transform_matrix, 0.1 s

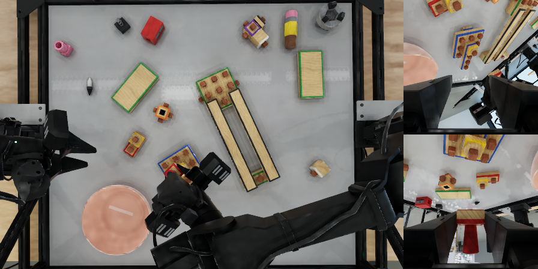R -83 56 164, 48 46 -74, -71 70 -2, 31. L -42 231 196, -13 -72 -68, 62 -59 51, 45. Camera -5 -6 716, 1 1 -100, -1 -100 -1
right matrix: -0.513 -0.709 0.484 -0.083 -0.537 0.705 0.464 0.056 -0.670 -0.022 -0.742 0.164; gripper: 0.031
left matrix: 0.773 0.620 -0.132 -0.042 0.353 -0.593 -0.724 0.231 -0.527 0.513 -0.678 0.196; gripper: 0.045

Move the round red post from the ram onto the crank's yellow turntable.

right matrix: -0.505 -0.721 0.475 -0.079 -0.541 0.693 0.477 0.066 -0.673 -0.016 -0.740 0.158; gripper: 0.000
left matrix: 0.771 0.624 -0.126 -0.041 0.360 -0.590 -0.723 0.232 -0.526 0.512 -0.679 0.196
